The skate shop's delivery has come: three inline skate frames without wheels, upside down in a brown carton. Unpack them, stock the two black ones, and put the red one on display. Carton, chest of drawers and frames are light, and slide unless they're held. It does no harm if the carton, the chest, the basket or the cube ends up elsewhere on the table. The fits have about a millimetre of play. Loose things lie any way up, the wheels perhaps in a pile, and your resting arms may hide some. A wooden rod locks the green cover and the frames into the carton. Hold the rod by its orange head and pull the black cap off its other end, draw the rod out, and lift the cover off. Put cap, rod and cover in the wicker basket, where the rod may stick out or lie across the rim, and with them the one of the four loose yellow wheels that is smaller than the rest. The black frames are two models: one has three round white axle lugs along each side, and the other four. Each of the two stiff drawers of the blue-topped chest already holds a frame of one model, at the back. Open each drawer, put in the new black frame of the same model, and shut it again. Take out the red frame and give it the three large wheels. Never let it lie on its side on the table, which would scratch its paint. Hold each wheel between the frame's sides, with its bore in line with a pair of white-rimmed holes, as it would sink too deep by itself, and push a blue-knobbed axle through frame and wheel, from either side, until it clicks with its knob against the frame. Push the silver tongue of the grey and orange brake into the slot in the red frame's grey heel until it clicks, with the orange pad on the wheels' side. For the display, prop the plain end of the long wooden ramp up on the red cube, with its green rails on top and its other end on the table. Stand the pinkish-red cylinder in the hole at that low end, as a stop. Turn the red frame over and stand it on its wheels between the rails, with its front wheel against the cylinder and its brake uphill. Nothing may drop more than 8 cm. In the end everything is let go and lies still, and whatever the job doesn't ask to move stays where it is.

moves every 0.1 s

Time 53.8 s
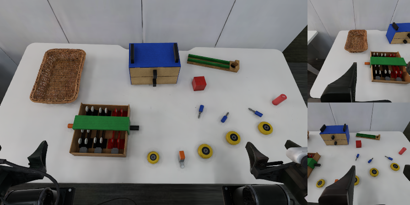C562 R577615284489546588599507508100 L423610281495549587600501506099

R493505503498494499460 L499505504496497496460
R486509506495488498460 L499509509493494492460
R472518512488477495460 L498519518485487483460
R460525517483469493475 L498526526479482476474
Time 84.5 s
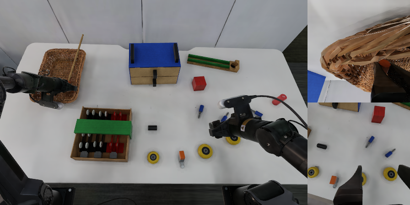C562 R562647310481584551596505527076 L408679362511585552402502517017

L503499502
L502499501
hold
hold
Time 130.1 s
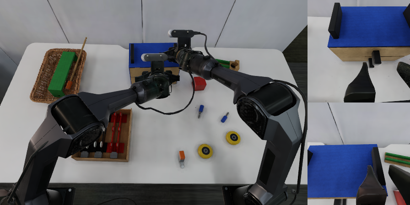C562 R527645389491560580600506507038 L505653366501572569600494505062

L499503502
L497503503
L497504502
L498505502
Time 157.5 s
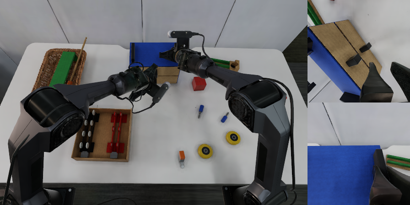C562 R528650395492559581600505506014 L500663358510585552441547435036

L519514479515533538500
L516517482515533539500
L512519504515531538500
L508519526515530538500
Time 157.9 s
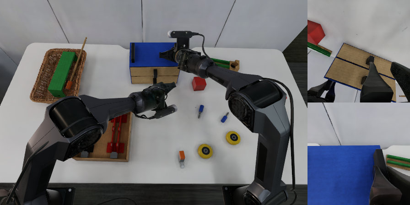C562 R528650395492559581600505506014 L509668354501577564407525472036

L503515536513524531500
L499510537510518524500
L496506525506509514500
L494503514503503508500
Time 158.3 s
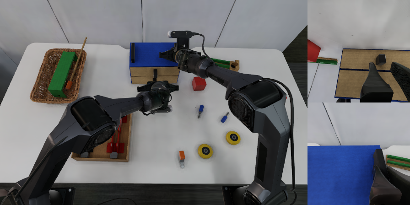C562 R528650395492559581600505506014 L509672363498571571400505493036

L493503507501500505500
L494502504500499504500
L493503503500499503500
L493504503500499503500
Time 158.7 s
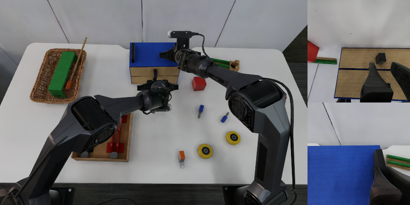C562 R528650395492559581600505506014 L509671364498570571400503494036

L494504502
L496503501
L498501501
hold
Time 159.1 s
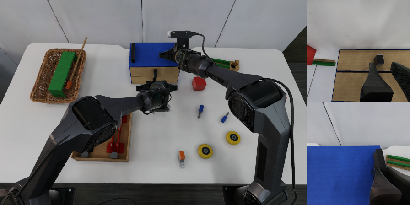C562 R528650395492559581600505506014 L508672364496570571400501493036

hold
hold
L499502505
L499506508500499500500
L498509511
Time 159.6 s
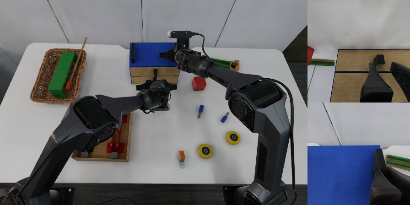C562 R528650395492559581600505506014 L508673366496570571400501493036

L499510510
L499509508
L500507507
L502506506
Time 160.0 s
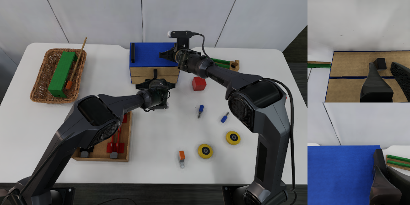C562 R528650395492559581600505506014 L506676369494570571400500492036

L503505504
L503505504
L503506504
L503505503
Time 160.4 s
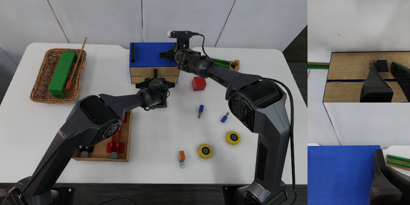C562 R528650395492559581600505506014 L506677371494570571400500492036

L503504501
L504502500
L504502499
L504501499
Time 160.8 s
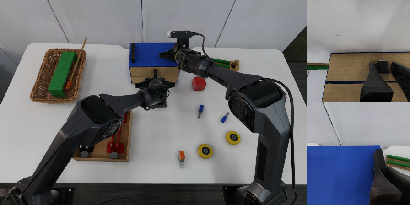C562 R528650395492559581600505506014 L506678371494570571400500492036

L504501498500500499465
L503501499500500499465
L501501499500500499481
L500501499500500500486
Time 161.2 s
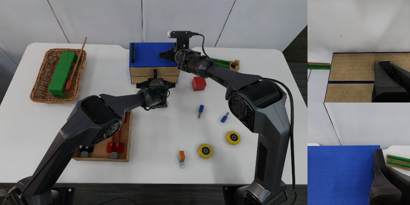C562 R528650395492559580600505507014 L507678371495570571400501493016

L500501499500500500485
L500501499500500500485
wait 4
L499501498
L499501496
L500501490
L499501485
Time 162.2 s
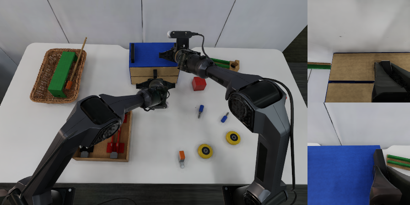C562 R528650395492559580600505507014 L507678370495569572400501493016

L499502475
L500502468
L500502462
L500502459
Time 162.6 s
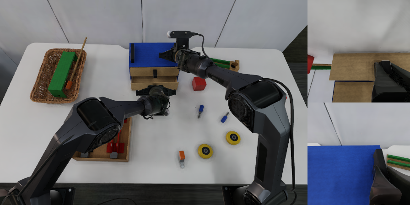C562 R528650395492559580600505507014 L507678361496569572400501493016

L500503457
L500503456498499500490
L500503457
L500503457
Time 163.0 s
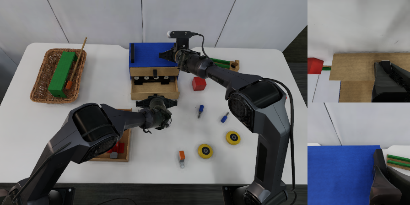C562 R528650395492559580600505507014 L508678348496569572400501493016

L500502465
L500502472
L499502482
L499502488
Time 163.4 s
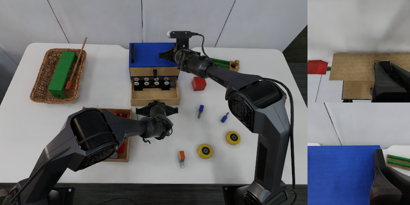C562 R528650395492559580600505507014 L508678341496569572400501493016

L499502492
L499502494
L499502494
L499502494
L499502494
L499502495
L500502495
L500502495
L500502495
L500501495
L500501495
L500501495
L500501495
L500502495
L500502495499499501522
L500501495499499501522
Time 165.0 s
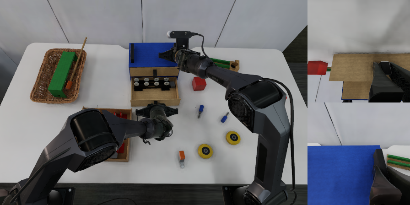C562 R527650394491559580600505507014 L508679339495571571400501492028

L500501496500500501516
L501496505
L500494509
L500495509
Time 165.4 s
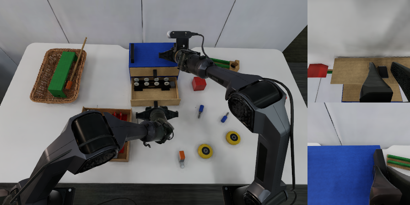C562 R527650394491559580600505507014 L508680337494571570400500492036

L501496507
L501492501
L501490494
L500486488
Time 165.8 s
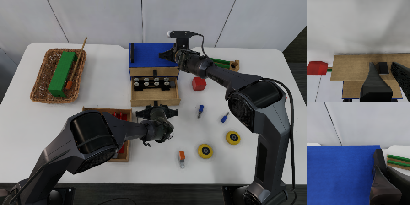C562 R527650394491559580600505507014 L508677338494570571400500492036

L500484483499499500500
L492485481498491496500
L484487482498482493500
L471487480498468487500
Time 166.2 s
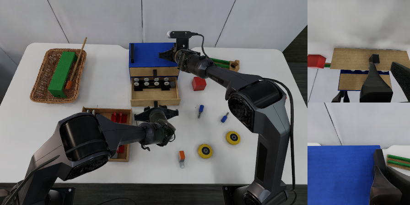C562 R527650394491559580600505507014 L505672334489570570402505480036

L462485477498458483500
L457485474498452480500
L456486473498450479500
L456492472499449478500
